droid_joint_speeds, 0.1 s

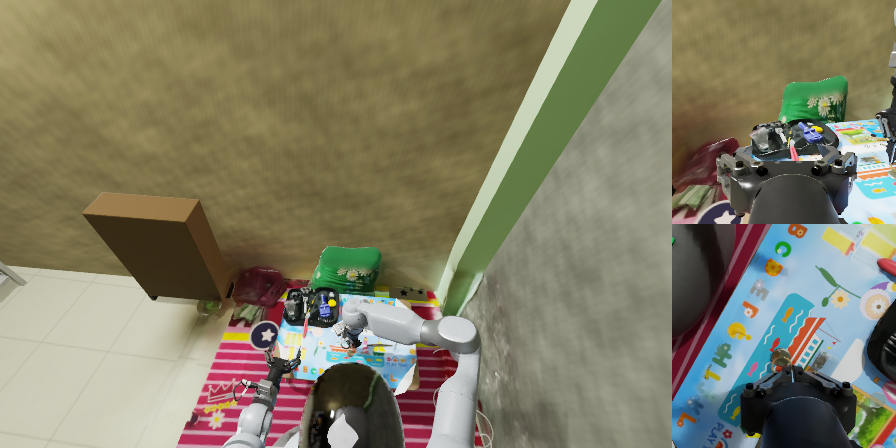R joints 30 71 -83 84 14 -31 -64, 466 -26 22, -1 0 -100, 84 54 -1, 2. L joints 100 -79 -36 -128 -9 14 5, 417 223 124, 95 -12 -27, -13 -99 -2, 97. Camera -43 26 1274, 70 4 -71, 9 -100 3

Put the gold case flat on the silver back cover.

[-0.02, 0.03, 0.00, 0.02, 0.01, -0.05, 0.01, 1.00, 0.03, 0.26, 0.10, 0.00, -0.14, -0.04, -0.20, 0.00]
